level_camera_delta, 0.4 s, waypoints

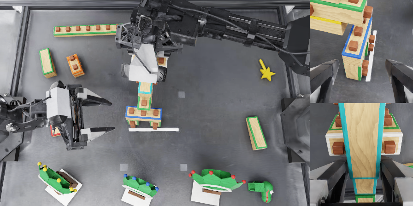R -11 644 324, 0 100 8, -100 -1 9, 31. L -112 669 167, 88 46 14, 16 -1 -99, 56. Camera 806, 0 96 29, 100 0 0

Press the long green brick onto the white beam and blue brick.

R500515497500501500469 L500500500500500500501
